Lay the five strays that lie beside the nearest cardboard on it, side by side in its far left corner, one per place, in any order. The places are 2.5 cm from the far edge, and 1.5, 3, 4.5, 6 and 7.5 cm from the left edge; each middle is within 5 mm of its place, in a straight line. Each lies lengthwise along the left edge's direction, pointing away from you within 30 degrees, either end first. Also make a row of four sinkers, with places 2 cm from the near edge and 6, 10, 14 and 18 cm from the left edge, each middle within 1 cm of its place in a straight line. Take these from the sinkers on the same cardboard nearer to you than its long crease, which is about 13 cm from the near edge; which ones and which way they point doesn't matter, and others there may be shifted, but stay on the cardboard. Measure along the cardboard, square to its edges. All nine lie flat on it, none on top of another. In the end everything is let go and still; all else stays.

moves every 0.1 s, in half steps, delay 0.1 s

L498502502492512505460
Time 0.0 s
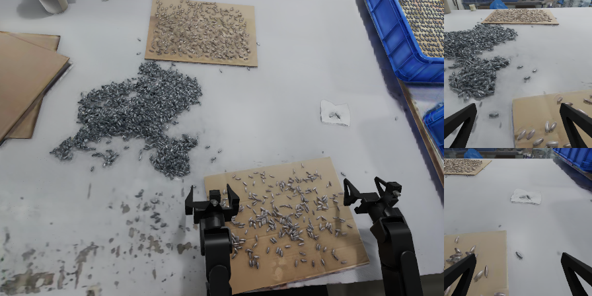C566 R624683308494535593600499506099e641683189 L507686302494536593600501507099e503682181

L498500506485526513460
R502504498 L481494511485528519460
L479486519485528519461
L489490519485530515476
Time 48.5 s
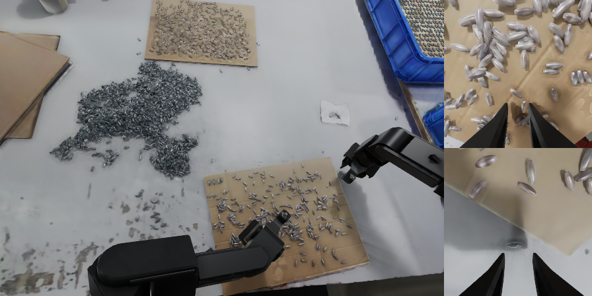C566 R623701321496600497431500573032e661611275 L541700263508599507570500429024e466630249

R499520488 L503520484
R499522486 L499520486498500500500
R499528482 L499518488
R499528480 L496512494498498500476
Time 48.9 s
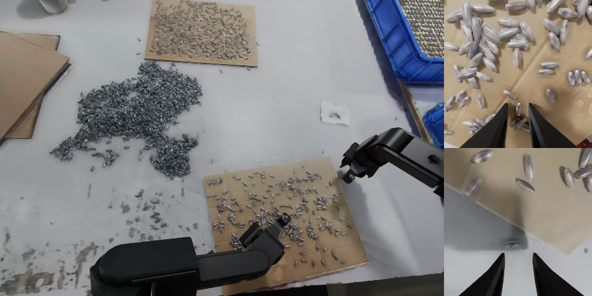C566 R623702321496600498431499572032e661612275 L542702262508599508570500428024e466631249

R499526482 L496510494498498500476
R497520486 L496510494498498500490
R499518486 L496510496
R499516488498500500477e496502502 L494510496
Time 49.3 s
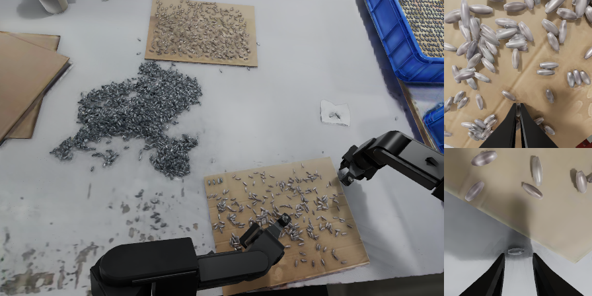C566 R624704320497600498431499572032e661613274 L543702262509599508570499428005e466631249

R499514488498500500477e496502502 L494510494
R505510492498498498489 L494510496
R502508494498498498495 L494510494
R502506496498498498495 L494508496
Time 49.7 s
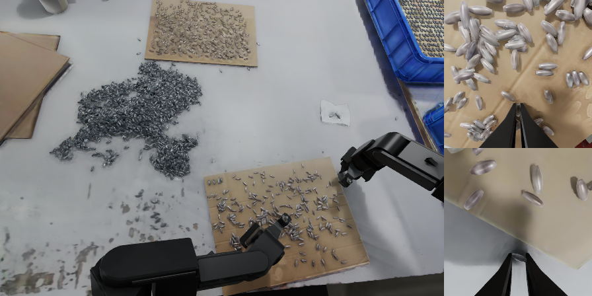C566 R623705319495600497431499573016e660613275 L543702262510599508570499428005e466632248

R502504496500500498495 L492508493
R502504496 L494486506
R502504496500500500504 L495464514
R500504494498500502490 L488456493
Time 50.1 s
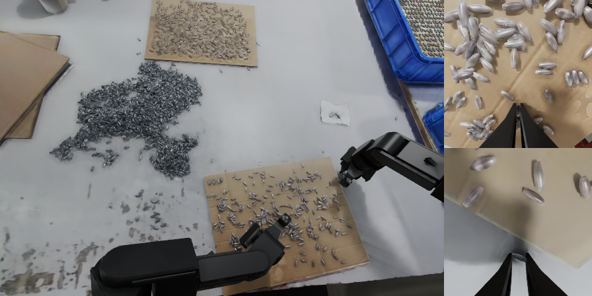C566 R623705319497600498431499572016e660613275 L543702261509599506570498429005e466631248

R500504494 L482454471506500498496
R502490502498500500504 L476464444
R501474508 L477476430e475486482
R501462518 L477484422500504500496e479494481
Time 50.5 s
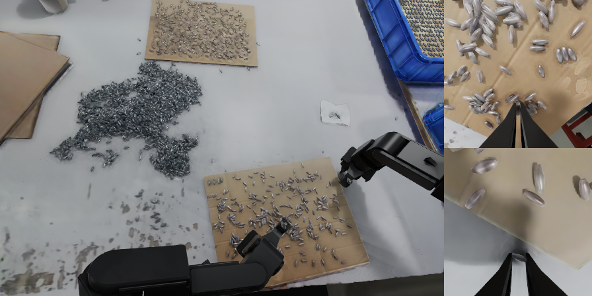C566 R623705318496600496431500572016e660613275 L539696255508599507571499430005e462629246

R496464524 L483488449
R495472522 L487494455
R495482514 L485498459
R495486512 L481498453
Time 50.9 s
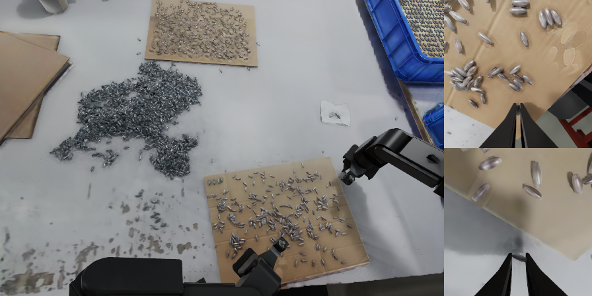C566 R624702319497600495431501572016e660611275 L536696245508599508570500429004e460630243

R495486512 L486506467
R493486512 L491512483
R493488510 L491514491
R495490508 L490508497
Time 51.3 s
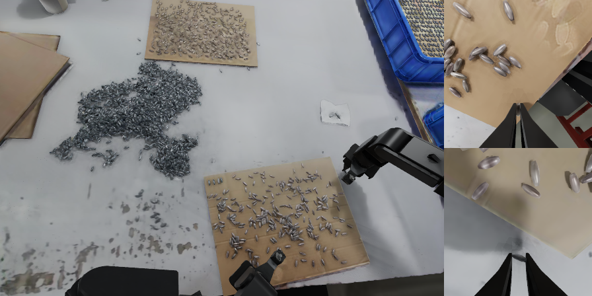C566 R624702320497600496431501572016e660610275 L535698238509599506569498428004e458632240

R496496504e496488504 L488508501
R496496502e496488504 L490510501
L488514499
L488510501
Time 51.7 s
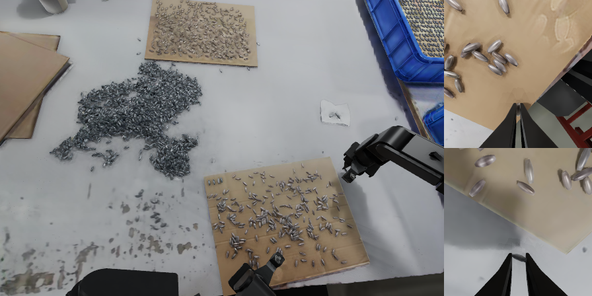C566 R623700321497600497431500572016e660608276 L534700237509599506569498428004e458633239

R498504498 L486508501
R498504498 L488508501
L488506501
L490502505
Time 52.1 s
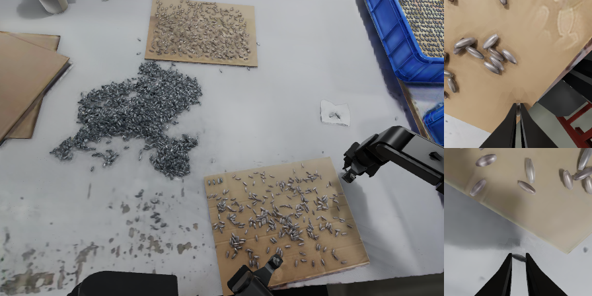C566 R624701321497600496431500572016e659608276 L534702236509599506570498428004e458634238

L491500507
L491500507
L491500507
L491498507
L492498505
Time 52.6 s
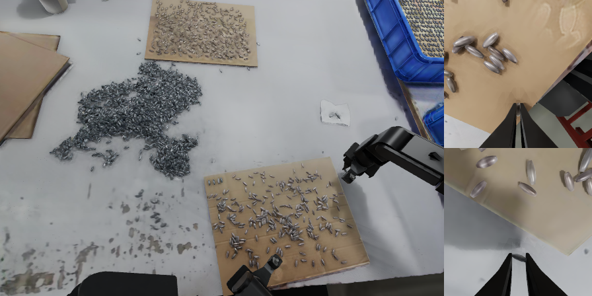C566 R623701321497600496431501572016e659608276 L533702236509599506570498428004e458634238

L496498506
L500498504
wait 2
R470496500500512504500
R440492498497522508500
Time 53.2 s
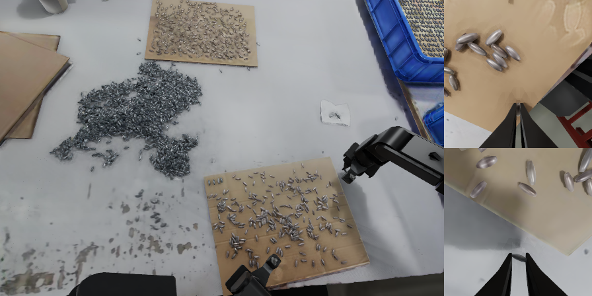C566 R623700320497600496432501573016e659609276 L533702236508599507570499428004e457633238

R416492498499522514500
R421502489495518510500
R431506487493518508500e474534502
R452504497498514506500e480514505
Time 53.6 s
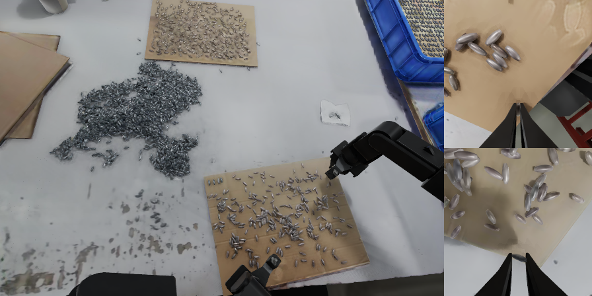C566 R608697320492600497443498582016e655614276 L533702236508599507570499428004e457633238

R456504499498514504500
R452502497498518504500
R430504493495518508500
R447508486495512508500
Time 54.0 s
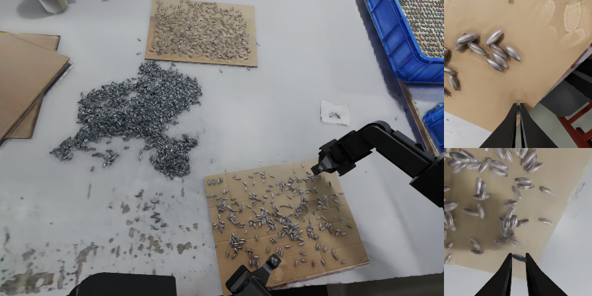C566 R596695320489599498451497587016e650617277 L533702236508599507570499428004e457633238

R452508493496514506500e478508505
R448506493496518506500e476508504
R444508494498516500500
R449504491496510506500
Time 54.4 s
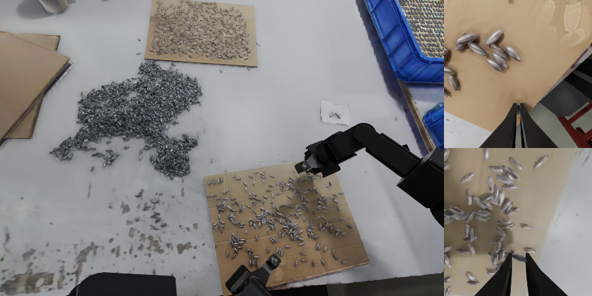C566 R584695319484599498461496592016e645620278 L533702236508599507570499428004e457633238

R452510493498510504500
R448512495496518504500
R433510487493518508500
R447508486496512506500
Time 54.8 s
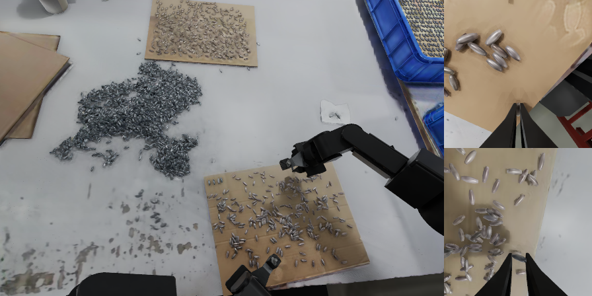C566 R572694319481598499470495595016e639622279 L533702236508599507570499428004e457633238

R451510489496512506500
R446510492496516506500
R427510487495516508500
R443510486496510506500
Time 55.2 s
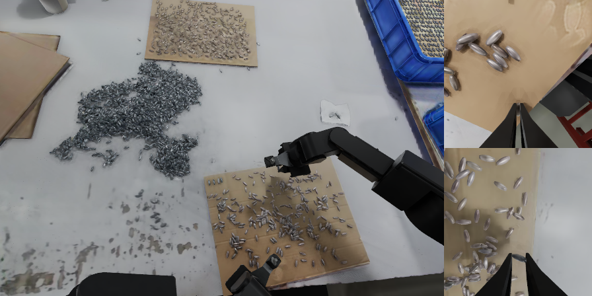C566 R560694319477597501480495598016e632624279 L533702236508599507570499428004e457633238

R449512487494512506500
R450514497494520506500
R433514489494518506500
R447512484494512506500
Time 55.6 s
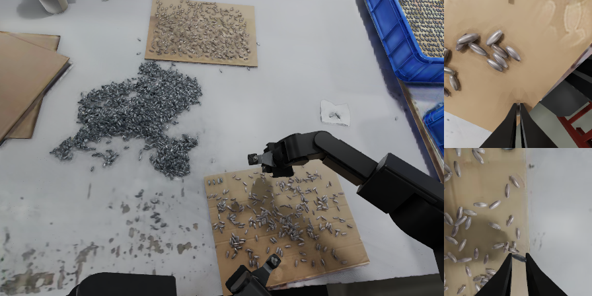C566 R548693318474597502490495599016e624627279 L533702236508599507570499428004e457633238

R447512486496512506500e463526487
R450516497496518506500
R432518491494518506500
R449514487496512504500
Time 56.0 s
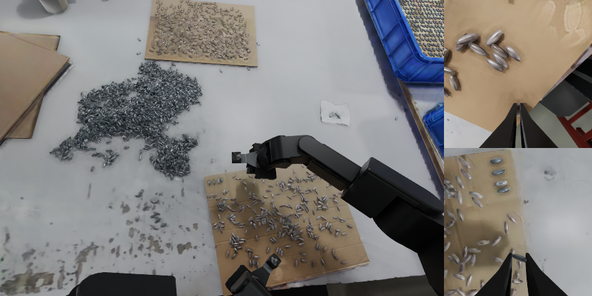C566 R536693317470595503499497600015e616629278 L533702236508599507570499428004e457633238

R458512491496514506500
R468518498496520506500
R468520496496520504500
R475514488496508504500
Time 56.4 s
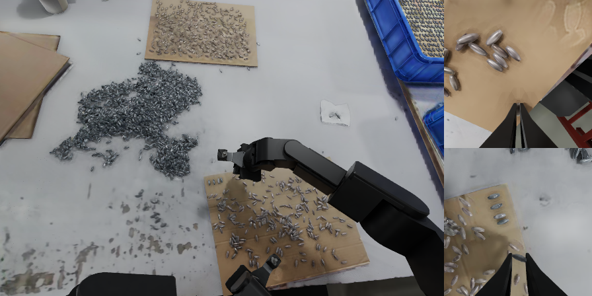C566 R526693316467594506511498599015e608630277 L533702236508599507570499428004e457633238

R491524487
R506534494
R511540491496504496500
R507532488
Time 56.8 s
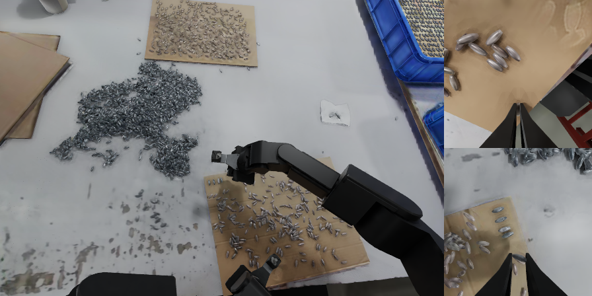C566 R522695315465594505512499599015e605631275 L533702236508599507570499428004e457633238

R503526490
R503526490
R505532488
R505532488
